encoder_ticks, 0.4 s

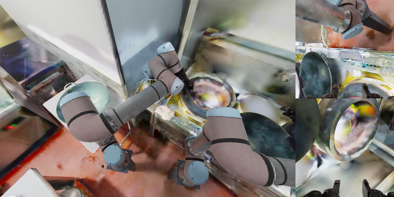R joints 3 -92 90 -73 -36 -55, 367 -679 433, 81 17 -57, 30 71 64, 38. L joints 47 -88 84 -103 -125 -26, 397 -142 437, -21 -59 -78, 29 72 -63, 38. Camera -82 24 1027, 55 10 -83, 18 -98 0
2079,1000,3067,1212,1640,1423,38,2584,1044,3009,874,622,1751,38

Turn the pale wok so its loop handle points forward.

2126,943,3078,1194,1650,1500,38,2637,1005,2979,979,609,1814,38
